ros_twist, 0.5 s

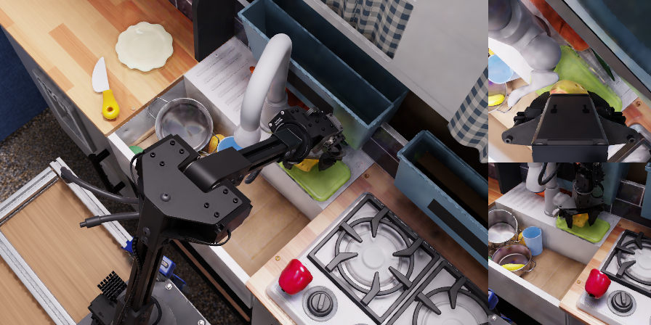R 346 35 17, 11 14 -98, 69 -72 -2, 41. Camera 26 -168 844, 28 29 -92, 73 -69 0

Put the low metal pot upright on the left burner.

twist: {linear: {x: 0.000, y: 0.001, z: 0.000}, angular: {x: -0.01, y: 0.01, z: 0.00}}
gripper: {position: 0.053}
